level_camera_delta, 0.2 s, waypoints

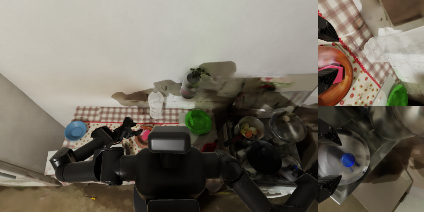R 844 1236 222, 39 84 38, 70 0 -72, 60. L -161 1279 534, 50 69 52, 72 0 -69, 55. Camera 1399, -1 87 49, 100 1 0

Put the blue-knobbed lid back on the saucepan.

R504507503500500500501 L500500500500500500501
